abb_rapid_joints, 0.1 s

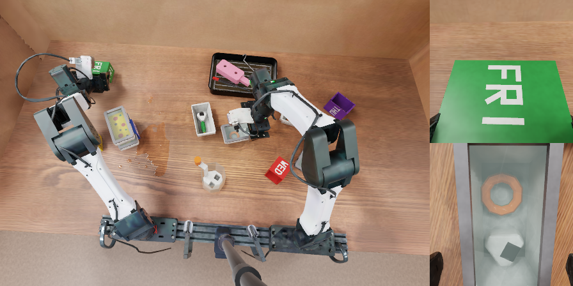R joints 22 118 89 -57 -13 -84, 359 -71 68, -2 23 -97, 96 26 4, 91. L joints 33 137 92 13 29 18, 557 518 57, 88 -1 -48, -1 -100 0, 81. Camera -19 39 858, 37 1 -93, 6 -100 1
T_ROB_R: MoveAbsJ [22.2,118.1,88.8,-56.9,-12.8,-84.3], vmax, fine, tool0;
T_ROB_R: g_MoveTo 91.3;
T_ROB_L: MoveAbsJ [33.2,137.4,91.5,13.2,29.4,18.1], vmax, fine, tool0;
T_ROB_L: g_MoveTo 80.8;

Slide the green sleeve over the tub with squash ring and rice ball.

T_ROB_R: MoveAbsJ [13.7,118.9,94.3,-65.4,-24.2,-92.8], vmax, fine, tool0;
T_ROB_R: g_MoveTo 92.0;
T_ROB_L: g_MoveTo 39.9;
